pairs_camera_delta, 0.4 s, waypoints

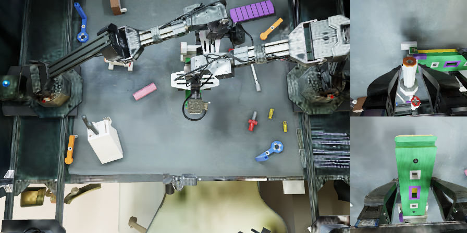R 63 -105 1021, 1 18 98, -100 0 1, 54. L 80 -232 1011, -18 23 96, 3 97 -23, 31. Camera 1039, -1 -18 -98

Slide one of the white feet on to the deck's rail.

R: position x=+0 y=+0 z=+0 grip=-41 | L: position x=+5 y=-8 z=-34 rotation rx=+0.4 ry=+8.3 rz=-1.7 grip=-1
